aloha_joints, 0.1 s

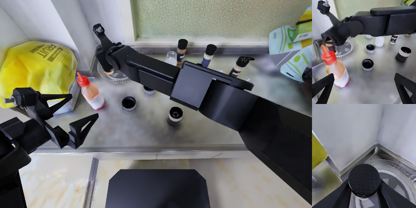R joints -52 -8 72 -60 -47 -17 27, 661 226 104, 62 63 -47, 71 -70 0, 39. L joints -18 -10 30 130 49 -45 -59, 390 216 170, 77 -53 -35, -57 -82 -1, 99. Torso joints 91. Base. Camera 216 25 488, 50 -1 -86, 0 -100 1
[-0.319, -0.175, 0.520, 2.264, 0.858, -0.783, -1.035, 0.99, -0.904, -0.135, 1.255, -1.051, -0.819, -0.294, 0.465, 0.39, 0.091, 0.000, 0.000, 0.000]

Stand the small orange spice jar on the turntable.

[-0.319, -0.175, 0.520, 2.264, 0.858, -0.783, -1.035, 0.99, -0.908, -0.137, 1.256, -1.049, -0.818, -0.295, 0.468, 0.28, 0.091, 0.000, 0.000, 0.000]
